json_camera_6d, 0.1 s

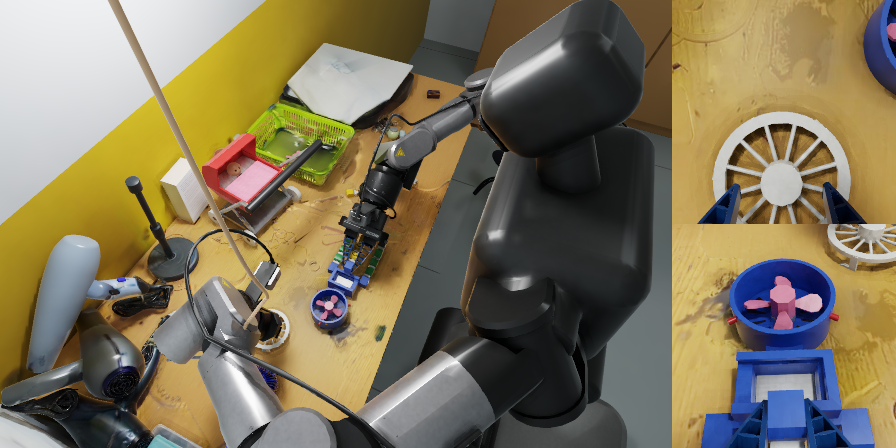R 33 97 946, -37 93 2, -89 -36 27, 18. L -149 205 845, 16 22 96, 92 31 -23, 43. Camera 866, 0 -59 -81
{"right": {"position": [0.033, 0.097, 0.946], "rotation": [-0.254, -0.080, -0.964, -0.894, -0.362, 0.266], "gripper": 0.018}, "left": {"position": [-0.149, 0.205, 0.845], "rotation": [0.347, -0.925, 0.154, 0.924, 0.309, -0.226], "gripper": 0.043}}

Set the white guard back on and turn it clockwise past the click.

{"right": {"position": [0.033, 0.097, 0.946], "rotation": [-0.255, -0.080, -0.964, -0.894, -0.361, 0.266], "gripper": 0.000}, "left": {"position": [-0.149, 0.211, 0.851], "rotation": [0.346, -0.925, 0.158, 0.925, 0.307, -0.225], "gripper": 0.044}}
